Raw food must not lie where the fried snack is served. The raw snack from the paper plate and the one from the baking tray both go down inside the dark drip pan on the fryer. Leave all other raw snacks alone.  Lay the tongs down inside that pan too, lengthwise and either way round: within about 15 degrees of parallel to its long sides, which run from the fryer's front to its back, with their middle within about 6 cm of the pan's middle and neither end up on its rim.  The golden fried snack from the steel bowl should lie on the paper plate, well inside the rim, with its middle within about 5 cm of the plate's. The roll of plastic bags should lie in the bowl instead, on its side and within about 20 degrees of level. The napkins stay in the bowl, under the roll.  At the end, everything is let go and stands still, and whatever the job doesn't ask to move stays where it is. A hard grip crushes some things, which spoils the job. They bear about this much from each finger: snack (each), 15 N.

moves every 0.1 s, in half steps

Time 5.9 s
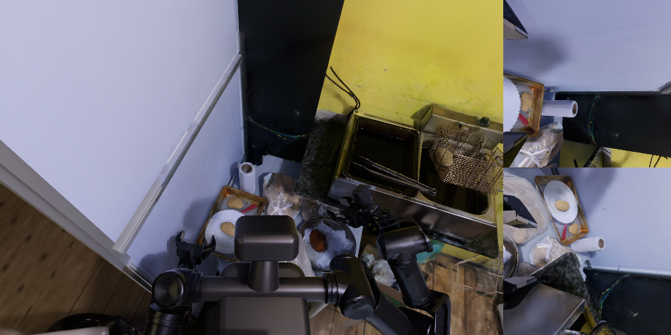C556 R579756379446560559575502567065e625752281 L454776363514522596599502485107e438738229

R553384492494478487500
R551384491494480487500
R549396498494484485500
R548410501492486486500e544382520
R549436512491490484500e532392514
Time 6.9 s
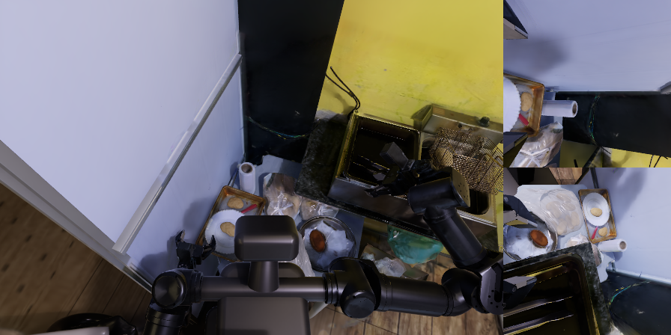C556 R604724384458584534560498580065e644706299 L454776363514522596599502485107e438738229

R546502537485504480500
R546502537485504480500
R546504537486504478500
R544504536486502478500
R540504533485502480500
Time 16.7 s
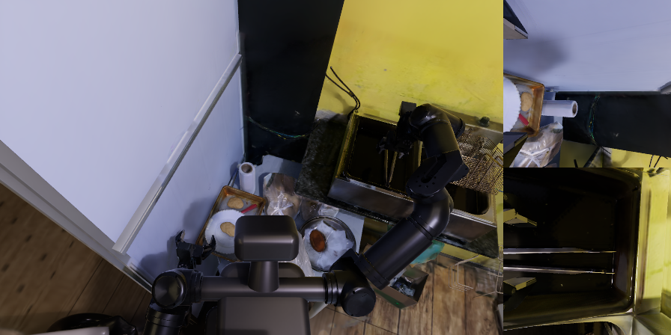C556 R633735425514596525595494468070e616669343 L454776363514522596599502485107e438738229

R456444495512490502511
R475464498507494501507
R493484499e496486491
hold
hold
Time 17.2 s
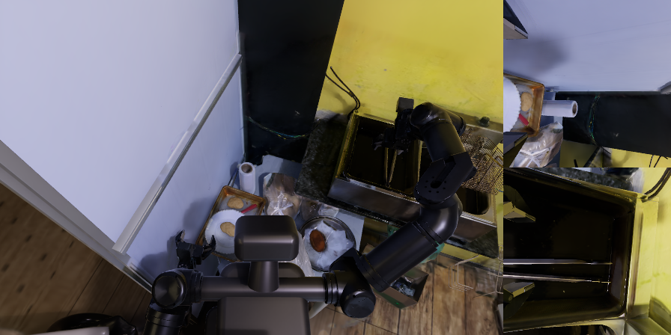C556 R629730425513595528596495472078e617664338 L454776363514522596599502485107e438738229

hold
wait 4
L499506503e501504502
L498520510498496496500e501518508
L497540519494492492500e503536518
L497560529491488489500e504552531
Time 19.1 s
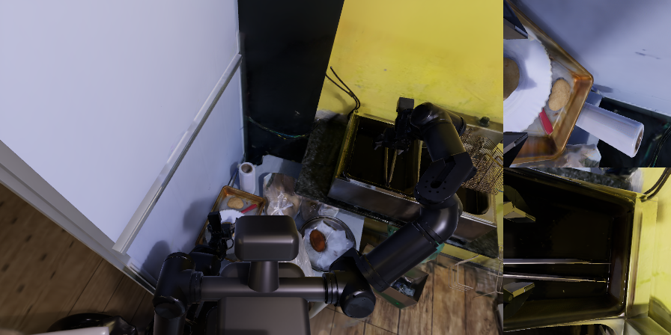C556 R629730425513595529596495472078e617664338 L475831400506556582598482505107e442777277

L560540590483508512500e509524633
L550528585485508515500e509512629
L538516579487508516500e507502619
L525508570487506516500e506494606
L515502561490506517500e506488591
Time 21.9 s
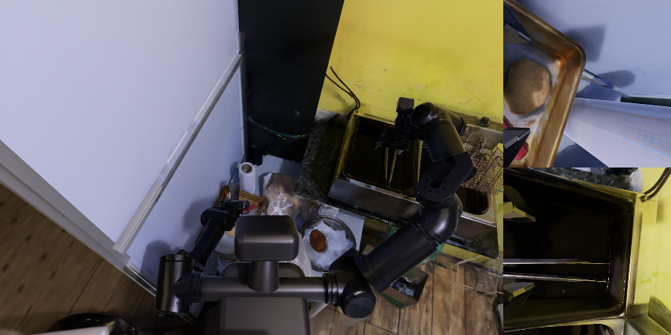C556 R629730425513595529596495472078e617664338 L481845427496577564600504502100e449775322

L492552527472494495500e550472570
L506540513473496492500e544470562
L511524504481498495500e529478542
L506508504492498497500e512490519
hold
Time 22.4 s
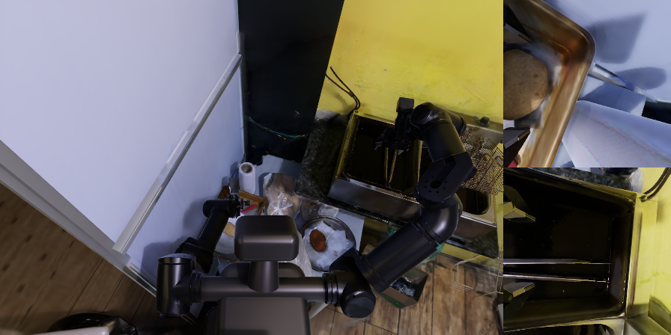C556 R629730425513595529596495472078e617664338 L482852430497586550600501504100e457770333

hold
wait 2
L500500500500500500495
L500500500500500500495
L500500500500500500493
L500500500500500500493
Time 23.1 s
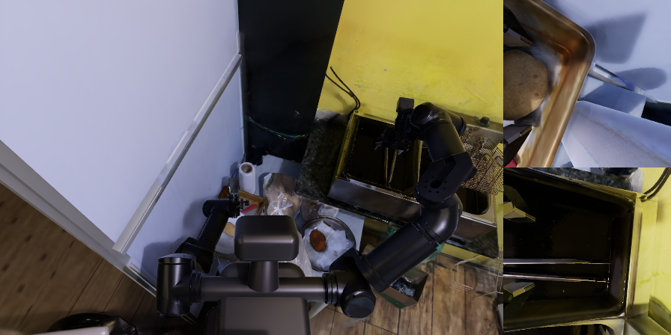C556 R629730425513595529596495472078e617664338 L482852430497586550600500504094e457770333

L500500500500500500493
L500500500500500500493
L500500500500500500493
L500500500500500500493
L500500500500500500493
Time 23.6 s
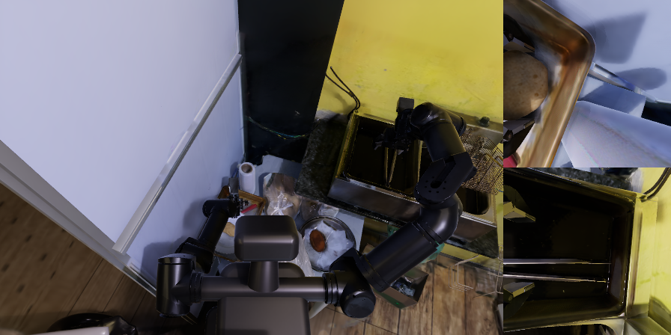C556 R629730425513595529596495472078e617664338 L482852430497586550600500504082e457770333

L500500500500500500493
L500500500500500500493
L500500500500500500493
L500500500500500500493
L500500500500500500493
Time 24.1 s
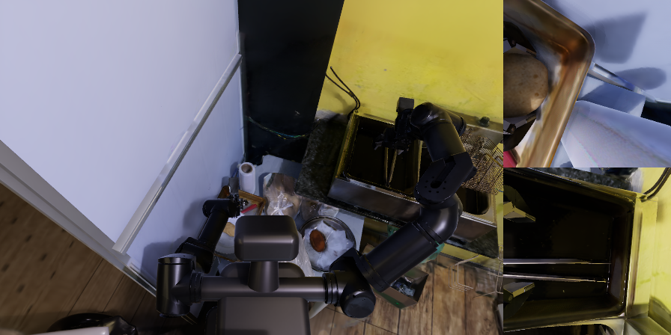C556 R629730425513595529596495472078e617664338 L482852430497586551600500504074e457770333

L499500498500500500493
L499500498500500500493
L499502498500500500493
L499502498500500500495
L499502498500500500506
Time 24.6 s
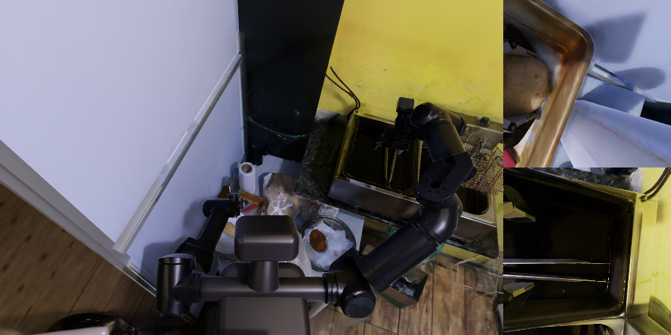C556 R629730425513595529596495472078e617664338 L482852430498586551600500504072e457771332

hold
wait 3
L497494499504504509500e499504494
L495468504516510532500e502512480
L507426506534514555500e503520462
L545382503549518559500e505526446
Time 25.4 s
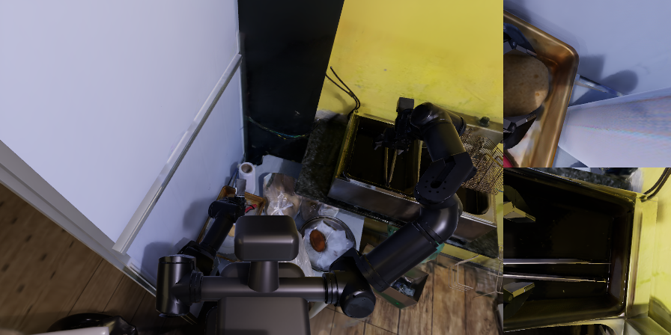C556 R629730425513595529596495472078e617664338 L481842431478573565596529501072e457773327

L575360483557518552500e505526441
L584366468553514536500e503522446
L565408468535510520500e501514462
L532458484513506505500e500506485
L508486499
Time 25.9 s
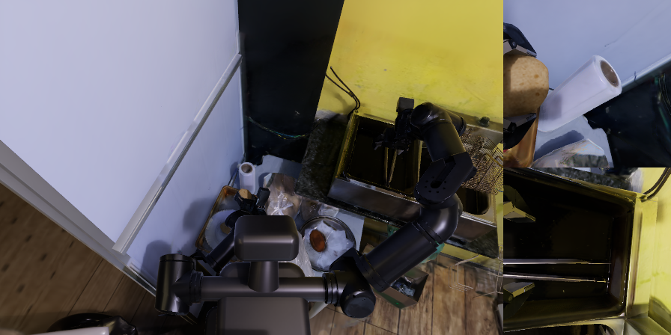C556 R629730425513595529596495472078e617664338 L493820425470544585587550505072e458777318

L502492504
L502492504
L502492504
L502494504
L502496504
L502496504
L502496504
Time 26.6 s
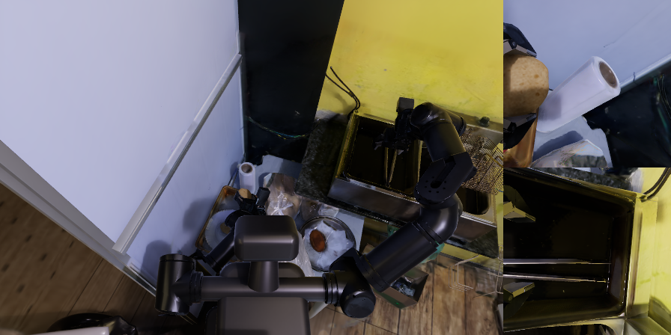C556 R629730425513595529596495472078e617664338 L493819426470544585587549505072e458777318

hold
hold
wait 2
L504494505503502503500e502498504
L516474517509508511500e504494515
L537446534517516525500e506488534
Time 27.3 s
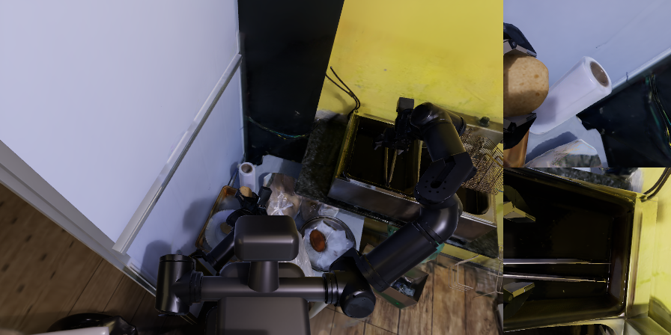C556 R629730425513595529596495472078e617664338 L494817427470540587585552505072e458776319

L554418549527522537500e509480553
L567388560538526547500e511470565
L577362563546530556500e510462574
L586340559556532565500e511454580
L593324549564530573500e509444583
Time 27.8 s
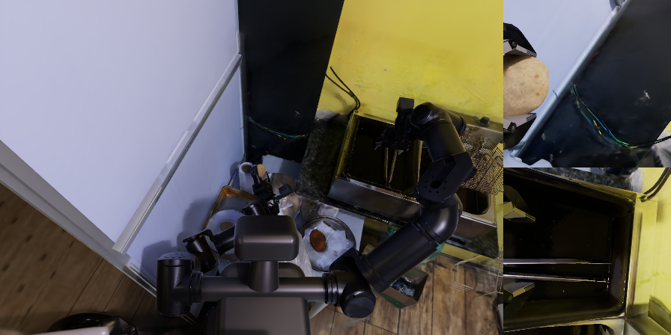C556 R629730425513595529596495472078e617664338 L513783442487489599552584516072e460767337

L597316534572528576500e509436583
L602312515579526577500e507430582
L602322493582524580500e504424576
L598336475586520579500e501420569
L588360462584518575500e500420561
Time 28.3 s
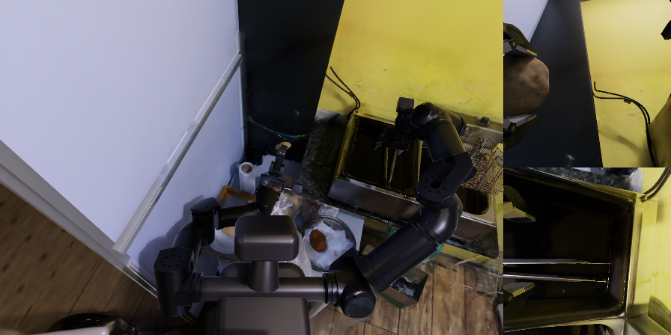C556 R629730425513595529596495472078e617664338 L538739441534433566503571570072e462750355

L577386452582514569500e499420553
L564416451577512563500e497424545
L552440454569512555500e498432536
L538460462556508544500e497444528
L523476473542506532500e497458519
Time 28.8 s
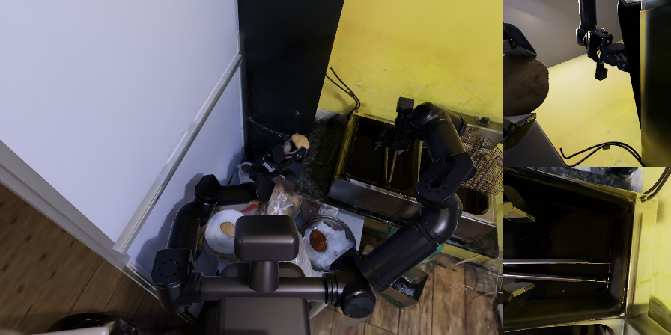C556 R629730425513595529596495472078e617664338 L552723430572433520489517598072e462734364

L514488483524504520500e496474511
L504496494510500509500e495488504
hold
hold
hold
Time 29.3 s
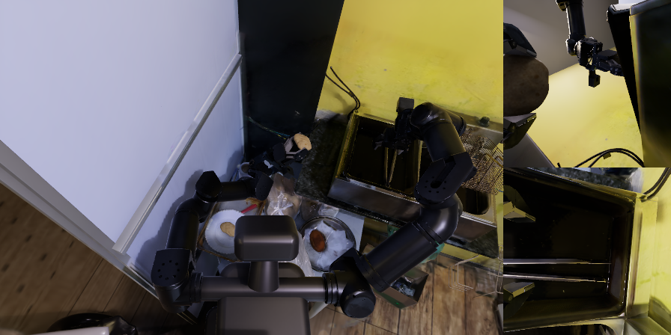C556 R629730425513595529596495472078e617664338 L554722428576437514489509599072e461731365

hold
R458494514503492507500e494496502
R352474540515470526500e486488504
R228442551525444544500e477478503
R165412522527430552500e471472504
R290438498515456530500e481482502
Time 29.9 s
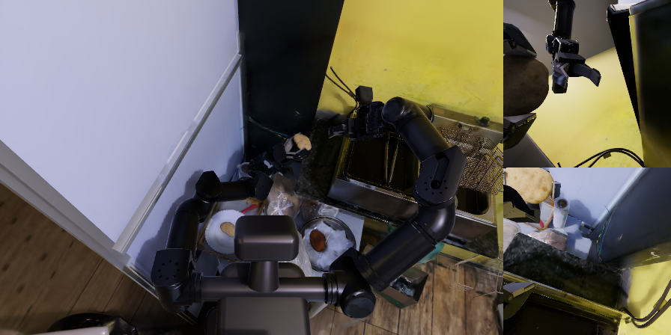C556 R579718432473588540596526508078e613660338 L553722428576437514489509599072e461731365

R329444476512462523500e485484500
R356452473509466522500e489490500
R407468477506478513500e491492499
R482494494
hold
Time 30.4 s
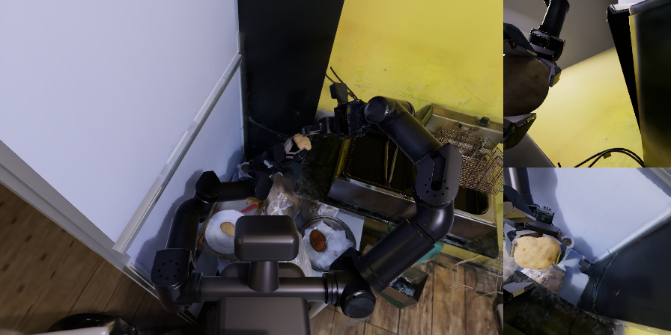C556 R556711428456581538590536527078e611658338 L553722428576437514489509599072e461731365

hold
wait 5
R493518503
R483536505502500499500
R480550504502500499500
R481548502
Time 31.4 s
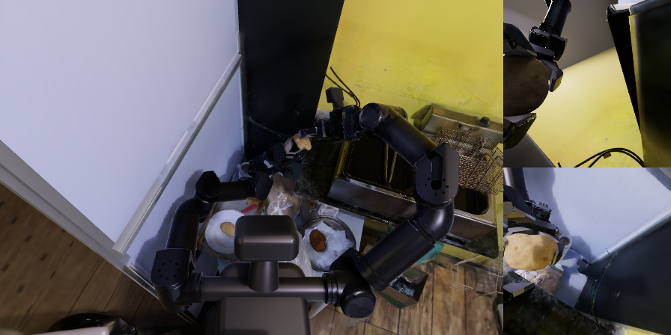C556 R554716429456581540590535527078e612660339 L553722428576437514489509599072e461731365

R489532500
R492524501
R491522504
R489524500500500500500
R491520499
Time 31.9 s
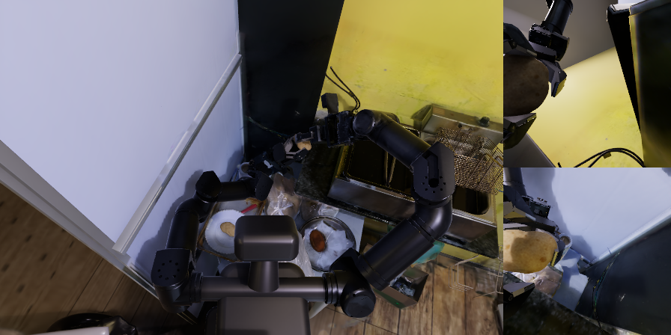C556 R551723430456580540590535527078e612662341 L553722428576437514489509599072e461731365

R494516501500500500495
R494514502499500498495
R494514501499500498494
R492512501500500500494
R494514501500500500494
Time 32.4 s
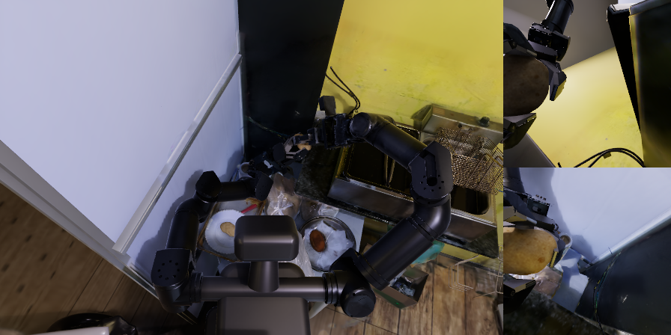C556 R550726430456580540590535527071e612663341 L553722428576437514489509599072e461731365

R496510500
R497504499500500500494
R500500500500500500494
R500500500500500500494
R500500500500500500494
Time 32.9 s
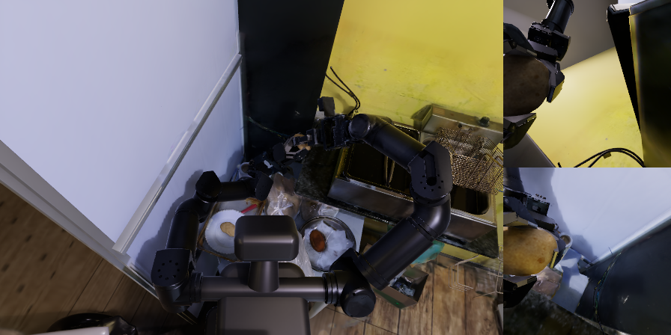C556 R549727430456580540590535527062e612663342 L553722428576437514489509599072e461731365

R500500500500500500494
R500500500500500500494
R500500500500500500494
R500500500500500500494
R500502500500500500494
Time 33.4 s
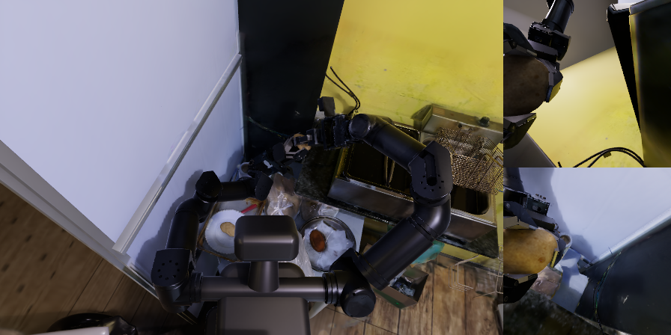C556 R549727430456580541590535527055e612663342 L553722428576437514489509599072e461731365

R500502500500500500494
R500502500499500498495
R498500501499500498495
R498500501500500500507
R499500498
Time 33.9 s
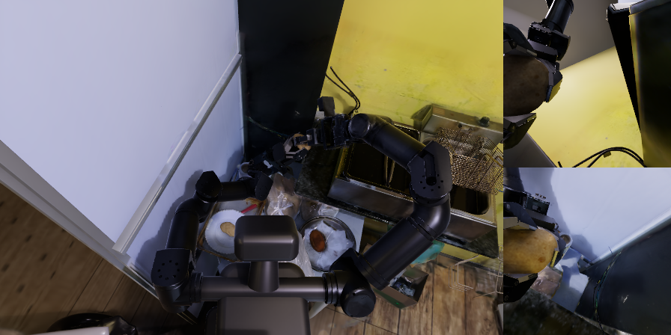C556 R549727430457581541590535526054e612663342 L553722428576437515488509599072e461731365

R499500498
hold
hold
L501498497500502500524
L501498497500502500524
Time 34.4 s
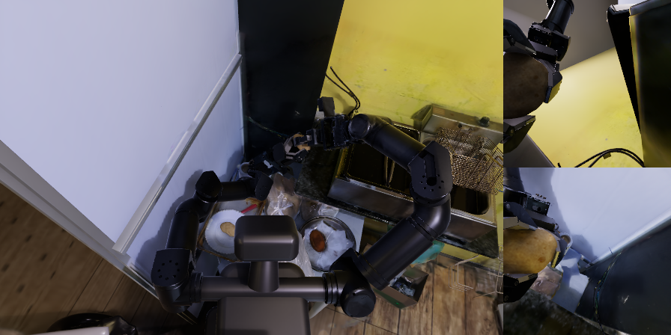C556 R549727430457580540590535527054e612663342 L553722428576437514489509599084e461731365

L498500501500500500518
L499502503500500500505
hold
hold
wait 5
R538472508
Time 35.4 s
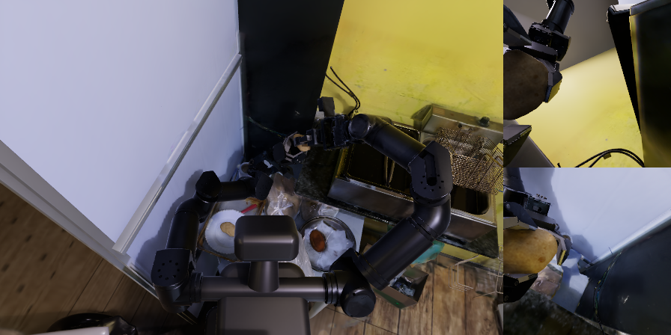C556 R550727430456581540590535527054e613663341 L553722428576437514489509599095e462731365

R576444515502502499500
R586440524505510496500
R573458519503510497500
R549476512501508497500
R551486513500514496500
